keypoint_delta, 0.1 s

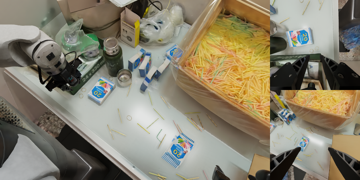R 246 537 -1, 11 83 54, 97 4 -25, 82. L -239 684 321, 8 100 -1, -67 4 -74, 32. Camera 776, 0 92 40, 100 0 0

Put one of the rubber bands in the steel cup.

L514533483479498505487502498
